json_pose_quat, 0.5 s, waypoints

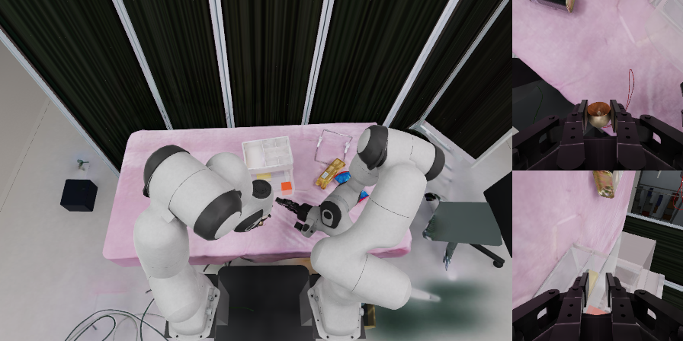R 381 -77 134, 55 76 -33, -4 42 91, 19. L 271 17 189, 7 3 -100, 72 -70 2, 25. Camera -181 -4 1350, 51 2 -86, 0 -100 -3
{"right": {"position": [0.381, -0.077, 0.134], "rotation": [0.254, 0.140, 0.803, 0.521], "gripper": 0.019}, "left": {"position": [0.271, 0.017, 0.189], "rotation": [0.003, -0.920, -0.389, -0.037], "gripper": 0.025}}

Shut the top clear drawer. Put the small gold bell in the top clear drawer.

{"right": {"position": [0.381, -0.077, 0.136], "gripper": 0.000}, "left": {"position": [0.295, 0.001, 0.221], "rotation": [0.015, -0.976, -0.212, -0.039], "gripper": 0.000}}
